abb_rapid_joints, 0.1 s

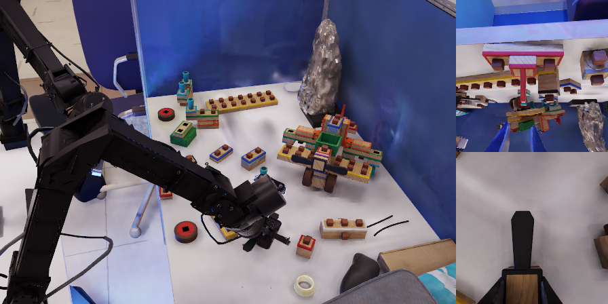R joints -8 114 71 -15 -21 -31, 470 -291 37, 51 31 -80, 52 -86 -1, 31. L joints -58 102 64 -14 -33 148, 292 -30 102, 68 -20 -70, 28 96 0, 19. Camera 161 -819 740, 31 71 -63, 92 -40 0
T_ROB_R: MoveAbsJ [-7.6,113.6,71.2,-15.0,-21.3,-31.0], vmax, fine, tool0;
T_ROB_R: g_MoveTo 31.1;
T_ROB_L: MoveAbsJ [-58.1,101.8,64.1,-14.4,-33.5,148.2], vmax, fine, tool0;
T_ROB_L: g_MoveTo 19.4;

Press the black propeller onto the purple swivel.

T_ROB_R: MoveAbsJ [-7.7,113.8,71.3,-13.9,-22.0,-31.2], vmax, fine, tool0;
T_ROB_R: g_MoveTo 0.4;
T_ROB_L: g_MoveTo 20.4;
